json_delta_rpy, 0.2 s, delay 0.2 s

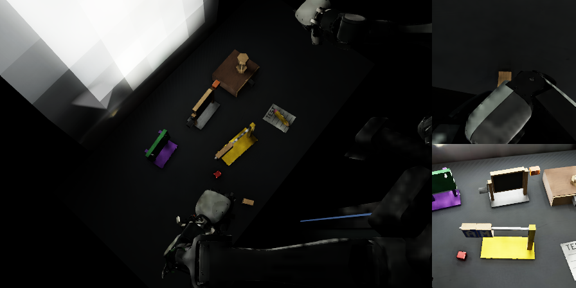R 410 -369 191, 9 18 -98, 89 -46 0, 30, tips -48 -100 66, -48 -44 71, -30 -74 2, -42 -74 -12, -52 -71 -29. L 238 257 37, -53 -24 -81, 42 -91 0, 14, tips 12 -89 76, 12 -48 77, 18 -73 14, 36 -72 6, 55 -70 -2. Camera 239 317 1011, 19 -21 -96, -76 -65 0

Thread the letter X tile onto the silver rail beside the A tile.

{"right": {"grip": 0.37}, "left": {"position": {"x": 18.7, "y": -5.7, "z": 18.0}, "rotation": {"roll": 0.7, "pitch": -0.6, "yaw": 6.6}, "grip": 0.00}}
